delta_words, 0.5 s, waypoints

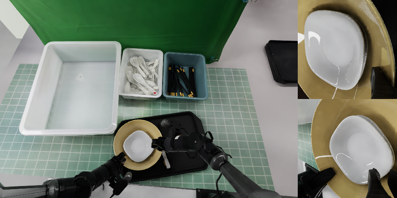R 44 737 136, -61 79 8, 79 61 -4, 17. L -100 775 78, 38 83 42, -58 56 -59, 6. Camera 845, 2 90 44, 100 -2 0

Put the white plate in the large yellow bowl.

R right 65 up 19 away 10 tipaway 9 ccw 2 tipright 13 close 1 L right 4 up 15 near 1 tipaway 1 tipright 1 close 6
